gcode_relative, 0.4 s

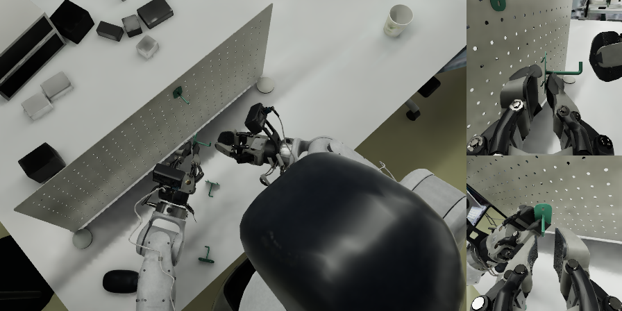R 403 -110 257, 82 55 -15, 42 -76 -49, 18. L 448 -61 235, 50 -86 14, -86 -50 -2, 5. Camera 140 91 1248, 21 -20 -96, -68 -73 0

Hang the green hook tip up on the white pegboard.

T1 G91 G1 X-0.9 Y0.4 Z-1.3 A0.5 B0.2 C0.4 S17.9
T2 G91 G1 X3.8 Y-2.0 Z2.7 A-0.5 B0.1 C0.2 S0.0
